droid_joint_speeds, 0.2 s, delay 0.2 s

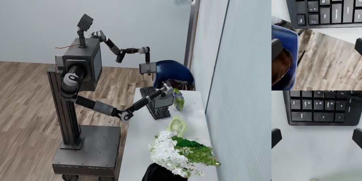R joints 156 -92 -124 -52 41 105 -79, 648 -84 83, 0 18 -98, 93 35 7, 82. L joints -114 -56 127 -117 -48 102 23, 530 370 85, 6 -16 -98, -95 -30 -1, 82. Torso joints 548. Base. Camera 548 -1562 1285, -6 82 -56, 100 7 0

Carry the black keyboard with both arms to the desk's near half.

[0.00, 0.00, 0.00, 0.00, 0.00, 0.00, 0.00, 0.00, 0.00, 0.00, 0.00, 0.00, 0.00, 0.00, 0.00, 0.00, 0.000, 0.000, 0.000, 0.00]
